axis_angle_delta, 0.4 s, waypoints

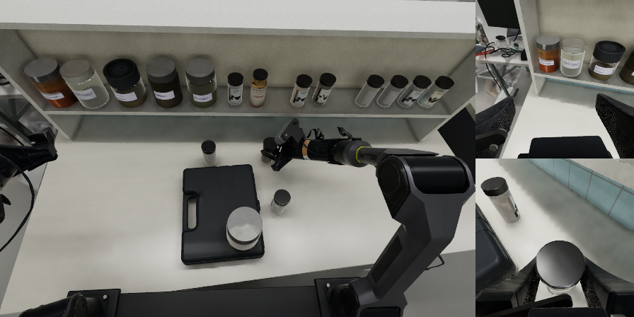R 424 -161 73, 47 65 -60, 81 -59 -1, 43. L 297 373 309, 88 22 -41, 24 -97 0, 99. Camera 14 -21 694, 51 -5 -86, -5 -100 3

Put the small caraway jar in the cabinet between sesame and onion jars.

right position: 0.2 0.1 3.2; rotation: 0.40 -0.91 -0.11 1.4; gripper: 0.0
left position: 0.0 0.0 0.0; rotation: -0.26 0.95 0.18 0.1; gripper: 9.9
